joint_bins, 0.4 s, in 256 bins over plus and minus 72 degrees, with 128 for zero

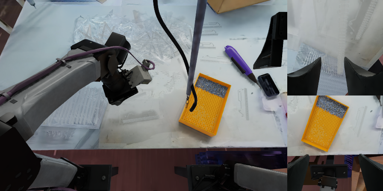R joints -12 84 111 -88 -6 -9, 267 -294 320, 48 1 -88, -1 -100 -1, 87. L joints -24 96 72 -59 10 43, 270 122 96, 3 -21 -98, -92 -38 5, 39. Camera 49 23 622, 40 0 -92, 0 -100 0

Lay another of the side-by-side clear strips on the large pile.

128 128 128 128 128 128 255 157 112 117 125 125 114 80
